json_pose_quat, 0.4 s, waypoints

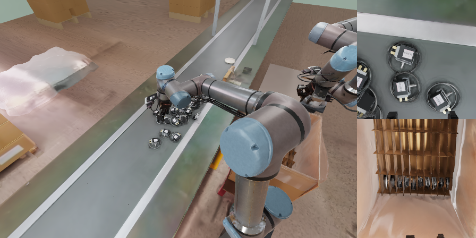R 85 -8 375, 7 -37 -93, 98 17 1, 24. L 635 443 246, 14 0 -99, -28 96 -4, 53. Camera 143 874 958, 44 -49 -75, -76 -65 -2
{"right": {"position": [0.085, -0.008, 0.375], "rotation": [0.148, 0.631, 0.752, -0.120], "gripper": 0.024}, "left": {"position": [0.635, 0.443, 0.246], "rotation": [0.069, -0.142, 0.987, -0.011], "gripper": 0.053}}

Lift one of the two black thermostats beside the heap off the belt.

{"right": {"rotation": [0.149, 0.631, 0.752, -0.119]}, "left": {"position": [0.689, 0.412, 0.093], "rotation": [0.008, -0.195, 0.981, 0.000], "gripper": 0.052}}
